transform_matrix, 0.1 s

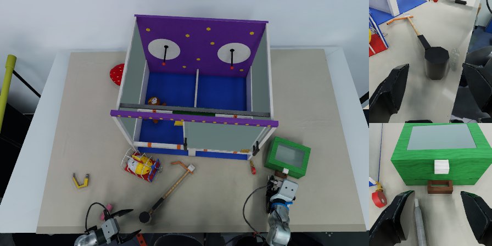R 252 -354 53, 80 -32 -51, -38 -93 -1, 61. L 125 179 59, 40 -85 -34, -90 -43 2, 70. Camera 75 -10 1044, 39 1 -92, -2 -100 -1
right matrix: 0.465 -0.376 0.801 0.252 -0.201 -0.927 -0.318 -0.354 0.862 -0.013 -0.507 0.053; gripper: 0.061
left matrix: 0.162 -0.900 0.404 0.125 -0.299 -0.435 -0.850 0.179 0.941 0.017 -0.339 0.059; gripper: 0.070

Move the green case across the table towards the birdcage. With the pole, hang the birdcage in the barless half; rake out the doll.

right matrix: 0.465 -0.375 0.802 0.252 -0.200 -0.927 -0.318 -0.354 0.863 -0.013 -0.506 0.053
left matrix: 0.178 -0.899 0.401 0.118 -0.301 -0.438 -0.847 0.182 0.937 0.030 -0.349 0.055; gripper: 0.069
